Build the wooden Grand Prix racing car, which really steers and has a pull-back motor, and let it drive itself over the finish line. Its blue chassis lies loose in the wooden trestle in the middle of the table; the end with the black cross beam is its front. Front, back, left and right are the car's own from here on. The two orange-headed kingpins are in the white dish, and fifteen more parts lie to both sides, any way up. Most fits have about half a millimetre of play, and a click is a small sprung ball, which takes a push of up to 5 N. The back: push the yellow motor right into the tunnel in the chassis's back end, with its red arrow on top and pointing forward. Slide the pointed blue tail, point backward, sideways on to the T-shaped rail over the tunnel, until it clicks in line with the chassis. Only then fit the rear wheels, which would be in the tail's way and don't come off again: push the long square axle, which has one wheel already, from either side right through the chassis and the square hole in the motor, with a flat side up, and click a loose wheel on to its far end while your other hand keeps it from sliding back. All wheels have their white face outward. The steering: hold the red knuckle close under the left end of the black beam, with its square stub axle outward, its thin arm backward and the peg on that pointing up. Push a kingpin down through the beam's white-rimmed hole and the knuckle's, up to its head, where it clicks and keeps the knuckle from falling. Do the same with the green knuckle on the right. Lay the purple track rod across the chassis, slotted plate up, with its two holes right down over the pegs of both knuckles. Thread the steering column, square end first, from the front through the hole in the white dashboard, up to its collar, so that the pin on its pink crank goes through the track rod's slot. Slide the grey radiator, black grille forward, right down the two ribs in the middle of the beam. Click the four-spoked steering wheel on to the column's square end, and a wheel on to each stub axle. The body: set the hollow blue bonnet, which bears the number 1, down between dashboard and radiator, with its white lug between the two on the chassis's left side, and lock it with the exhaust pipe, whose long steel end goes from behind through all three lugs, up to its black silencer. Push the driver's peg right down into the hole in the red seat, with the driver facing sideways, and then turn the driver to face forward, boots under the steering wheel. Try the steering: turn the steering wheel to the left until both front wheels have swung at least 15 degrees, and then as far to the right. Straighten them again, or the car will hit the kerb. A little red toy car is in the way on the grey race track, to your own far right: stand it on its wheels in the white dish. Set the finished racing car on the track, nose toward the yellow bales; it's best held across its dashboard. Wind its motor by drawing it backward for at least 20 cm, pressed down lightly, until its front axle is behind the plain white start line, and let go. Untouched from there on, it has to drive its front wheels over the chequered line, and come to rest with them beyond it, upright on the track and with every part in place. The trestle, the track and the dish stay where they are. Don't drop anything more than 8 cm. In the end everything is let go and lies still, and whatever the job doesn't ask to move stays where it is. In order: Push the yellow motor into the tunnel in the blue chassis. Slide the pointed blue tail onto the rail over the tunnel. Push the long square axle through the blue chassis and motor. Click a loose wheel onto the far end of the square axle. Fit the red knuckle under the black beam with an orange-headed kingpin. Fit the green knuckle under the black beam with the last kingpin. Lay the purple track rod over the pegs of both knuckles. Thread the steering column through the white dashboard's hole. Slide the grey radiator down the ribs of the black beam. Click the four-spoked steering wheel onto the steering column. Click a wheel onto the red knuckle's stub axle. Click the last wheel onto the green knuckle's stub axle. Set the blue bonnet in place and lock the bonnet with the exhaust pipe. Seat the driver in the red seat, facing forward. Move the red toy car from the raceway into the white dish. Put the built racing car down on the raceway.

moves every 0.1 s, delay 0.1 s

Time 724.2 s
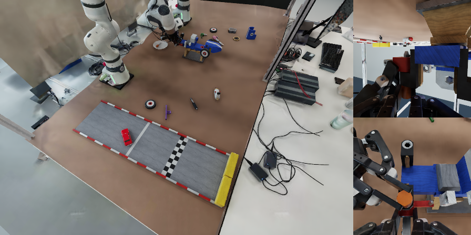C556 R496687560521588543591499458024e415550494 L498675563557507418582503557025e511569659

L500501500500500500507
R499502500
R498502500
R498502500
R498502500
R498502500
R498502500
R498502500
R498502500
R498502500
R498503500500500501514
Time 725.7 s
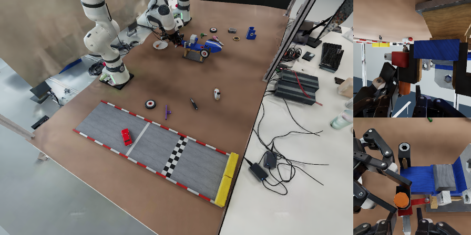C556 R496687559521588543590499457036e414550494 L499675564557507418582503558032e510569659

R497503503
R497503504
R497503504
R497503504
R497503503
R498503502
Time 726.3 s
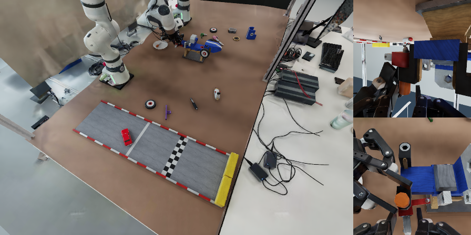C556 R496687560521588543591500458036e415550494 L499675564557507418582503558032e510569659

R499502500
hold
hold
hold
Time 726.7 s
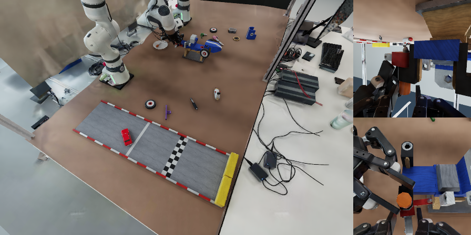C556 R495688560521588543591499458036e415550494 L499675564557507418582503558032e510569659

hold
hold
R497487494 L491499511
R494473487 L483498523
R492468484 L481498528
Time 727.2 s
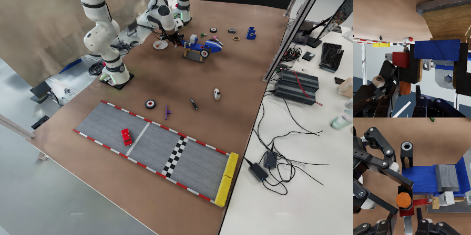C556 R495687560521587544591499458036e413549495 L497676565557508418582503557032e509568659

R502461498500499503540 L484485538504496498540
R510459513500499505540 L490472545507491496540
R508470514499500506540 L502465543511487494540
R505481510500501505540 L510464538514485492540
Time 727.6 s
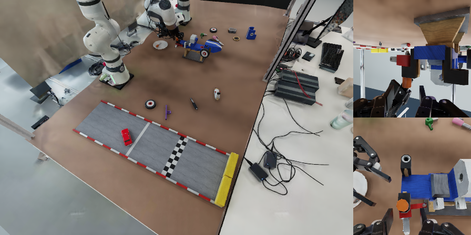C556 R498676562519587545591500459056e404547498 L491674575562515423578499563054e507565663

R500492501500501505532 L519471532517484492534
R497498497500501504524 L524480527520483494524
R497499496500500504515 L526487524522483496515
R496498497500500504506 L526490520522483498506
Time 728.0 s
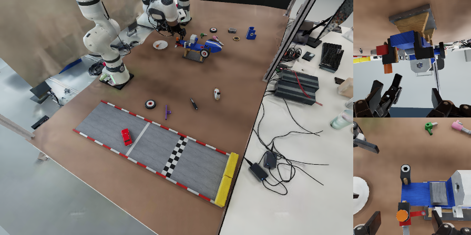C556 R499675563518587545591502459089e404547498 L496667585575522438566484574087e505559671

R497498498 L525492519523483500500
R499497498 L525493519523483501500
R499497499 L525494519523483502500
L525495519523484503500
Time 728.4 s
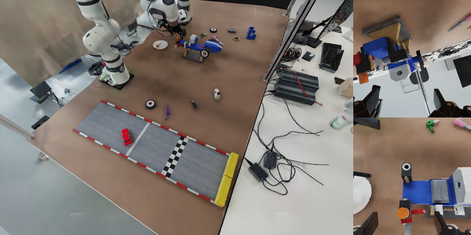C556 R498674563516588545591505459088e403547498 L502665591584534458552468579087e507556675

L526496520524484505500
L526497520524484506500
L527497520523485508500
R500502499 L527497520523485509500
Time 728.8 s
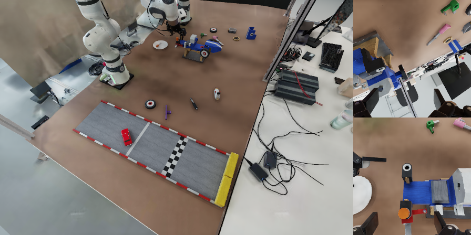C556 R498674563516588545591504459088e402547498 L509665598587546481541454579087e510554678

R500502499 L528498521522485510500
R500502499 L528498521522485511500
R500502499 L528500521521485513500
R499502500 L528500522520486514500
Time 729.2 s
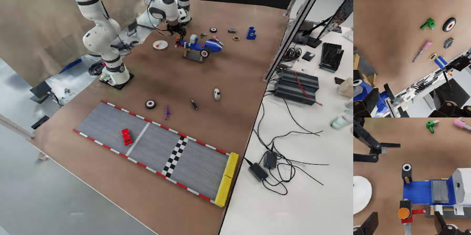C556 R498674563516588545591504459088e402547498 L517665604582557505535443574087e513553680

R499502500 L529501522519486516500
R499502500 L530501522518486517500
L530502522516486518500
L531502522515486519500
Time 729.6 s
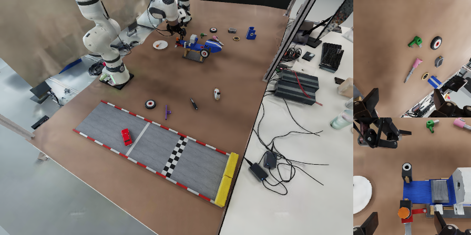C556 R498674563516588545591505459088e402547498 L525666610569567527534437570087e517552682

L531503523514486520500
L531503524513486521500
L531504524511486522500
L531505524509486522500
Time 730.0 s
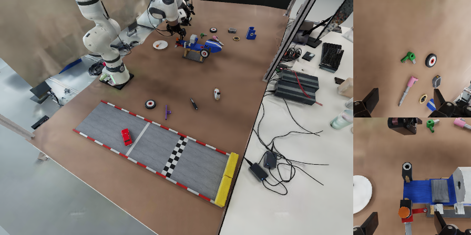C556 R498674563516588545591505459088e402547498 L533668616549576544537437568087e522551684

L531506524507487522500
L531507525505487523500
R503498515500500503500 L527507524503488521500
R505495530500499506500 L524507523502490518500
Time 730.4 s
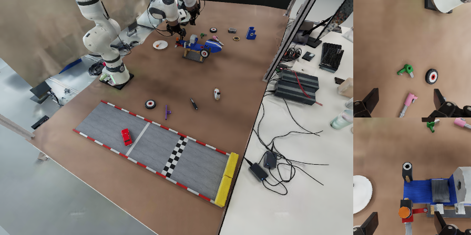C556 R498674563515588544591505459088e404547498 L542670621523582552540443572087e526551687

R507492544500499509500 L521507523502491516500
R508491541502499509500 L513506520502494511500
R502495544502499510500 L512507521501494511500
R497499544501499512500 L513508521500494512500
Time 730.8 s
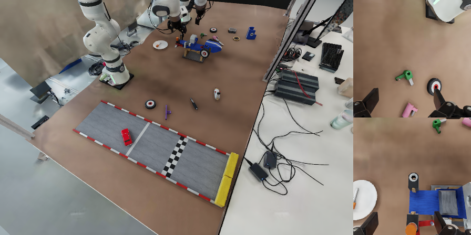C556 R498673573509590542592509461088e410549496 L548671624507584553540449576087e529550689

R492502548499499513500 L516509523499493513500
R493501540499500511500 L514507521499494511500
R490504539497500510500 L515508522498493511500
R486507537495500510500 L514509522498493511500
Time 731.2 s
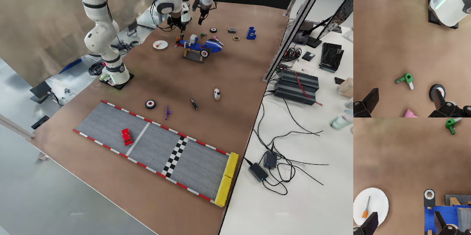C556 R495674585500592540591517462088e419551495 L553673627494586550540456581087e531550691

R481509540493500511500 L515510523497492512500
R485507533495500509500 L512509521498494510500
R482510530493500508500 L511510522497493510500
R479513527491500507500 L511512522496493510500
